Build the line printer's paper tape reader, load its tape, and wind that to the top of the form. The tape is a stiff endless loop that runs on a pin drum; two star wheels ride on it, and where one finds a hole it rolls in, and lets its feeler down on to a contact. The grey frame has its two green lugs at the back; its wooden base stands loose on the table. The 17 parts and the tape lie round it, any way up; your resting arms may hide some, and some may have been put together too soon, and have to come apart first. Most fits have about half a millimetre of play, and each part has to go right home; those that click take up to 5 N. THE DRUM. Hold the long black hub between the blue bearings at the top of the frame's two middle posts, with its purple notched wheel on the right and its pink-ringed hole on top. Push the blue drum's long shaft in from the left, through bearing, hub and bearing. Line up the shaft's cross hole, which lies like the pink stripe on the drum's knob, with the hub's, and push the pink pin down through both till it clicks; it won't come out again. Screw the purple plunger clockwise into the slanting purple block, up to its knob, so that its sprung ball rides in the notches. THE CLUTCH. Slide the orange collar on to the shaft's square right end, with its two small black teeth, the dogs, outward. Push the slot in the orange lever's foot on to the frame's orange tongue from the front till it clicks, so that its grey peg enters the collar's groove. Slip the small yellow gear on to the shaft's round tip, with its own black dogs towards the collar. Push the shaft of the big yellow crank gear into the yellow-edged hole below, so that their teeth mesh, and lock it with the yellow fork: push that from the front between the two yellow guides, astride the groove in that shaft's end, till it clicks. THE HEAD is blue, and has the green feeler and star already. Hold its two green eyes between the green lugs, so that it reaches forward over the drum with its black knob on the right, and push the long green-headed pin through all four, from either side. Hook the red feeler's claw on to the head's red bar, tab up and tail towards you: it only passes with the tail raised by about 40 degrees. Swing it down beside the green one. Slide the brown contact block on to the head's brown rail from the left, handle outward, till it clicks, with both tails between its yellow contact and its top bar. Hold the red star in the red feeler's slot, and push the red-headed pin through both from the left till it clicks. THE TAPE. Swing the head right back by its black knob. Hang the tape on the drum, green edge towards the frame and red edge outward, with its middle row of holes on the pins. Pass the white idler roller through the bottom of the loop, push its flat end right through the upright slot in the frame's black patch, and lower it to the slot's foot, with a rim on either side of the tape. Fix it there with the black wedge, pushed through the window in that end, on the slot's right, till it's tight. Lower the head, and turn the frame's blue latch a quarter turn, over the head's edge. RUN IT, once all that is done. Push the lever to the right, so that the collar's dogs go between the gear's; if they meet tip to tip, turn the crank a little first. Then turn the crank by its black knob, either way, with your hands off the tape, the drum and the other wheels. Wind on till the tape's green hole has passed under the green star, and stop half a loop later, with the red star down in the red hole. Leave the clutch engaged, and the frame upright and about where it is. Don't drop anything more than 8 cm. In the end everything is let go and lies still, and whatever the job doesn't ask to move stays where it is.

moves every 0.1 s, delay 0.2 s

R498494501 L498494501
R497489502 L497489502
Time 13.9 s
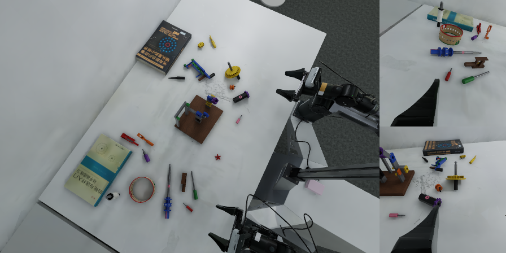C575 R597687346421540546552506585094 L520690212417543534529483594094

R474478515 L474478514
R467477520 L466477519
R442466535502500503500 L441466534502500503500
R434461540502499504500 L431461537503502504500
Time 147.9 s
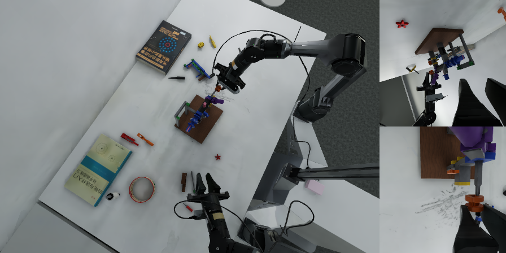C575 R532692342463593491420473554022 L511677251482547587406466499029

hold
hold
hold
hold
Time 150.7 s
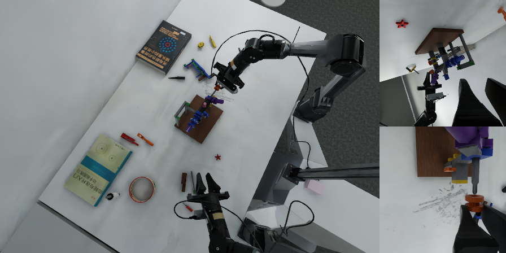C575 R532692343464593494421473555022 L511677251482547587406466499029

R496500496
R496501495
R495501494
R494502493
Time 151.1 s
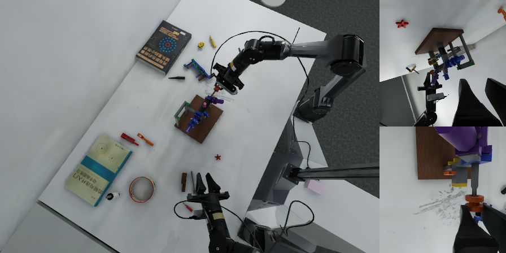C575 R531692342464593494421473555022 L511677251482547587406466499029

R495502494
R495502494
R495502494
R495502495
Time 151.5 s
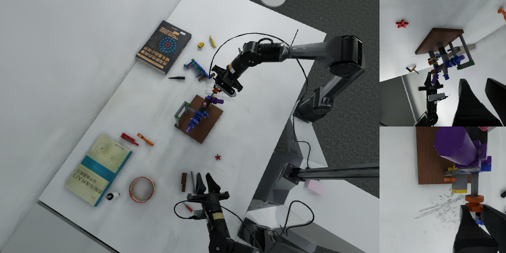C575 R529692339464593494421473555022 L511677251482547587406466499029

R494501494
R494501494
R495502494
R495502494
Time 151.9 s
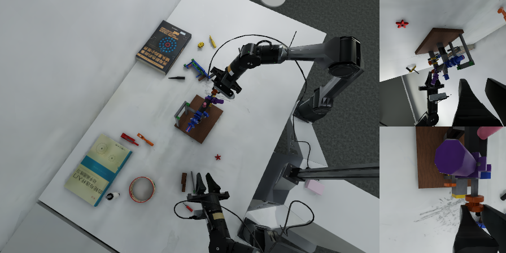C575 R528692338464593495421473555022 L511677251482547587406466499029

R495501494
R495501495
R496502496499500499490
R497502496
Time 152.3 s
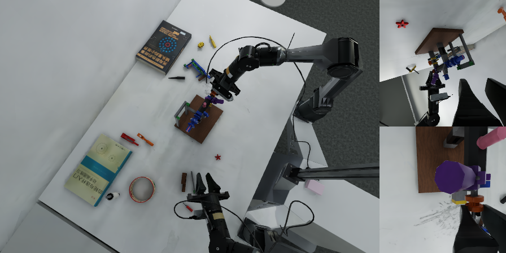C575 R526692335464593495421473555022 L511677251482547587406466499029

R497501497
R497501497
R497502497
R497502497
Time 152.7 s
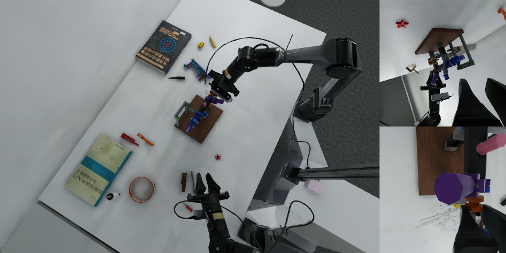C575 R526692334465593494421474555022 L511677251482547587406466499029

R497501496
R497501497
R497501497
R496502497
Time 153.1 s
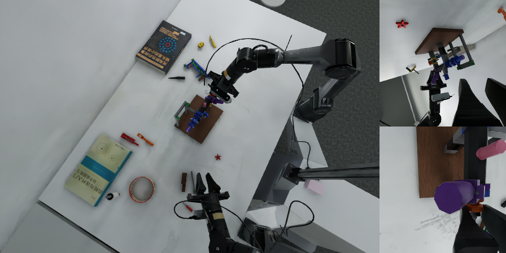C575 R525692334465593494421474555022 L511677251482547587406466499029

R497502497
R497501497
R497501497
R497501497
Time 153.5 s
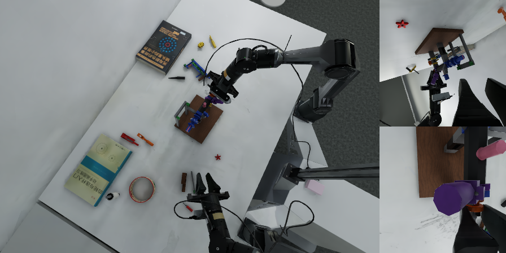C575 R525692334465594495421474555022 L511677251482547587406466499029

R497502497
R497501497
R497501497
R497501497
R499500499 L499505500496502502500
R501499501 L497509500492505503500
R501499501500500500515 L492516499486510507500
R500499500500500500515 L489522498481513510500
R502495501500500500511 L483527497476517515500
R504492504 L478530496473520519500
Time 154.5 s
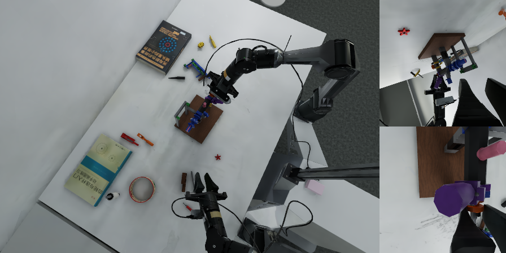C575 R525692333465594494420474554036 L508681251488557581409461514029

R508485505 L471531496471523523500
R511480506 L466530496471525525500
R514474506 L460527499471526527500
R514471507 L456524501472527529500
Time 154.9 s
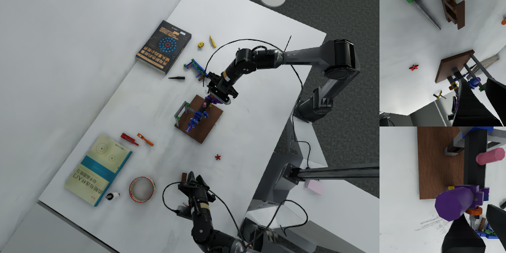C575 R525690332465594494420474554036 L501689251491574566424452544029

R512478507 L452519506474528531506
R509486507 L449515510476528532506
R507493507 L447510517477529532500
R507494508 L447506522479529533500
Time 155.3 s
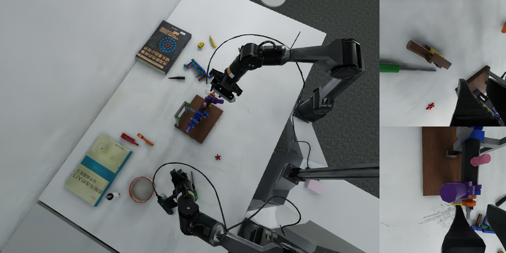C575 R527684332465594493420474553036 L486697254484588545463452580035

R506494508 L448502529480530533500
R505495507 L449499535482530534500
R504498504 L451496543483531534500
R502499502 L454494549484531535500
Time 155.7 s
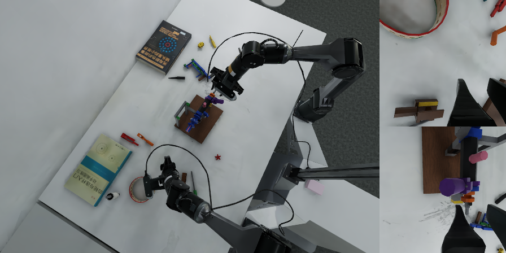C575 R528683333465594494420474554036 L470700263468588534506466594035

L460492553487530533500
L466491554489528531500
L473494550492524525500
L477497545494519521500
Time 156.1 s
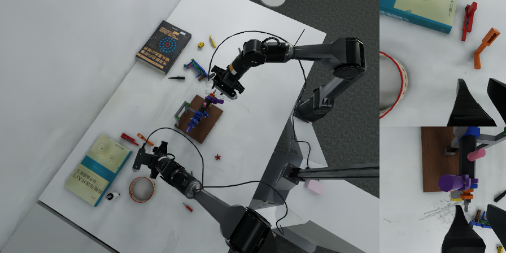C575 R528682333465594494420474555036 L458701278452581534543488589035

L482501532497513514500
L485503523499507509500
L490500513500504506500
L494495509501502505500
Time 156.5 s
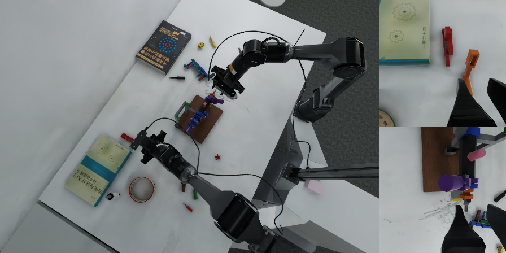C575 R528682333465594494420474555036 L453705287448577537556498583035

L497492508502502504500
L498491508503502504500
L498491508503502504500
L498492507502502503500
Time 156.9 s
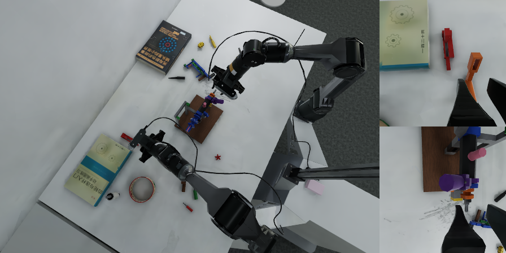C575 R528682333465594494420474555036 L452705287447576537556499583035

L499494505502501502500
L500495503
L500497502
L500498501
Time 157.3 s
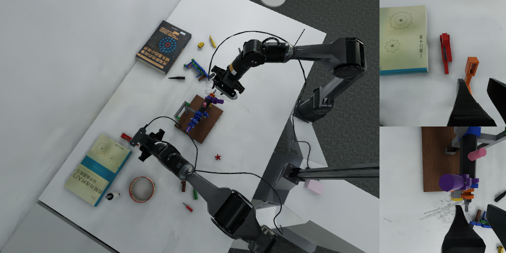C575 R528682333465594494420474555036 L452704289446575538557499582035

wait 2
L497504503
L493510507
L490514510
L490517509
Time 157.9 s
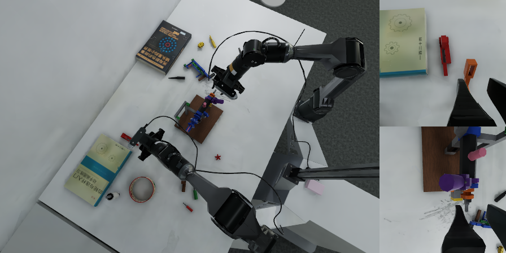C575 R528682333465594494420474555036 L450704290445574539557499582035

L493514507
L494511505
L495509505
L495510504
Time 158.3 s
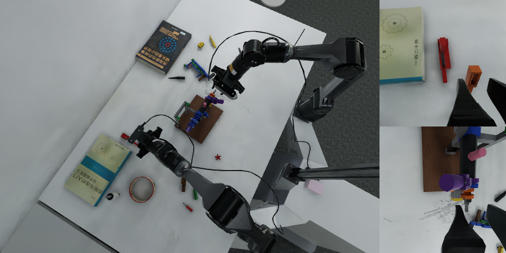C575 R528682333465594494420474555036 L448708293445574539558499582035

L495511504
L496509502
L496508502
L496508502
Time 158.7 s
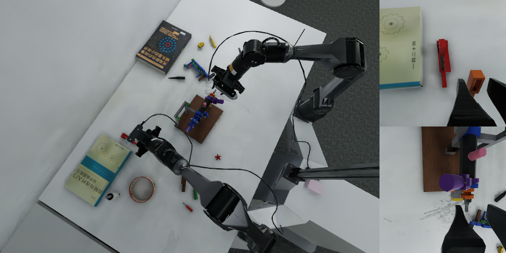C575 R528682333465594494420474555036 L447710294445574539558499582035

L496507502
L498506500
L499505499499500500471
L499504499499500500471
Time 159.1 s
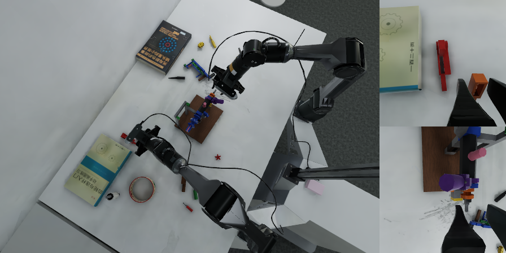C575 R528682333465594494420474555036 L446711295445574539557499582035

L499504499499500500484
L500504499499500499494
L500504499499500499494
L500504499499500499494
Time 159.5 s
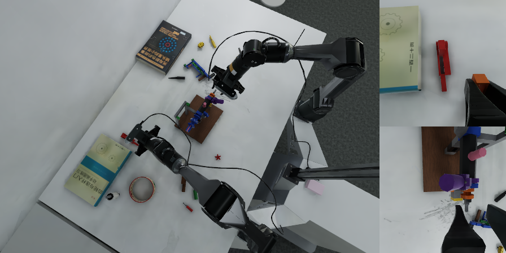C575 R528682333465594494420474555036 L446711295445574540557499582013

L500503498
L500503498
L501503498
L501503498
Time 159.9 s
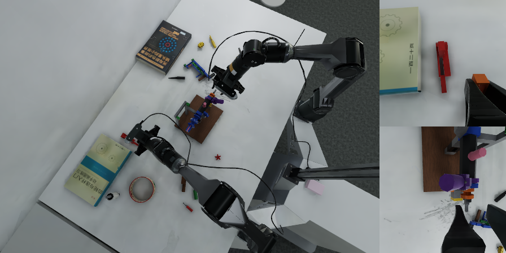C575 R528682333465594494420474555036 L445711295445574540558499582013

L501503498
L501502498
L501502498
L501502498
L501502499
L501502499
L501502499
L501502499
L501502499
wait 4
R504492499 L500493499
R507484498 L500484499
R514481488499503500500 L500469499
R518480479498505500500 L498455499501499501490
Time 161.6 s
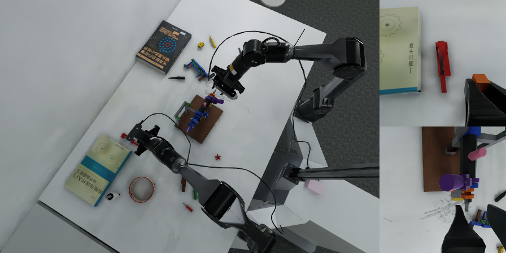C575 R529681333465594494420474555036 L446711294446575539558499582014

R522486471498507499496 L496441488506492497490
R522492466497507499500 L494431477510484494490
R524497466497508498495 L496436460513475488490
R523499468497508499500 L498445449514468484490
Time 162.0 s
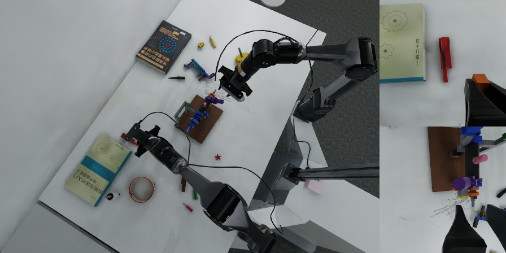C575 R537676325466594495425477562033 L448700288451580533549494587014

R527501466497509500495 L513458454516466479490
R530502463497511501500 L527467464517467476490
R538505460496513502495 L549475489518474474490
R543507458495515503500 L564480509519480472490
